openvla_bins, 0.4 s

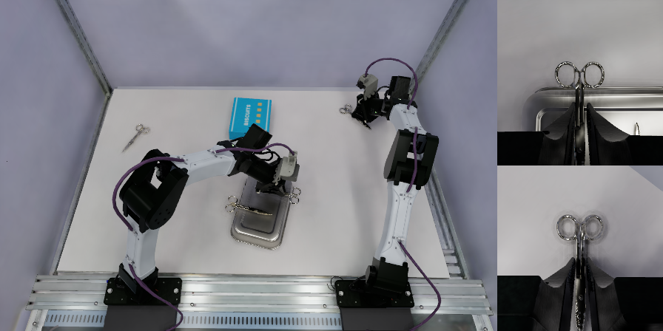R 391 -192 1227, -50 -24 83, 78 -54 31, 11. L 101 76 988, 79 47 39, -26 84 -48, 10. Camera 965, -1 -52 -85

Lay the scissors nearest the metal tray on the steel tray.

128 128 128 128 128 129 0 128 130 131 126 126 129 84
